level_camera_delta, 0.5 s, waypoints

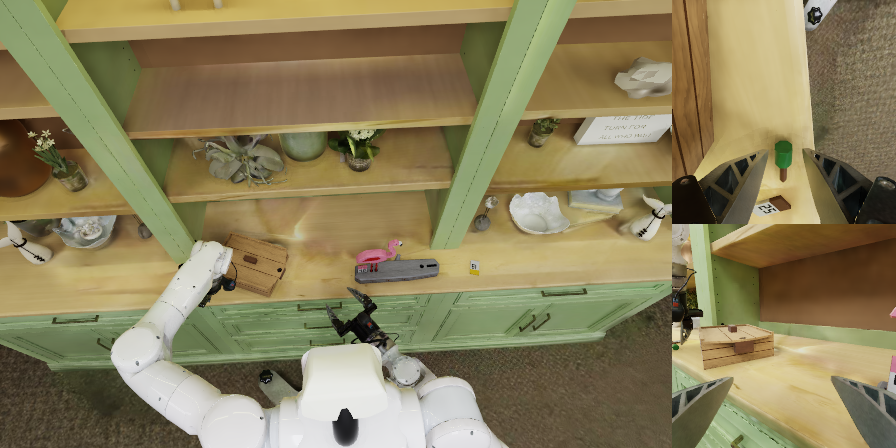R -17 1205 486, -63 0 78, 78 0 63, 87. L -464 1236 525, -33 94 4, -12 0 -99, 29. Camera 1265, -2 84 54, 100 2 0

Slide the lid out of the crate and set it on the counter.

R500500500 L543436498530455466529
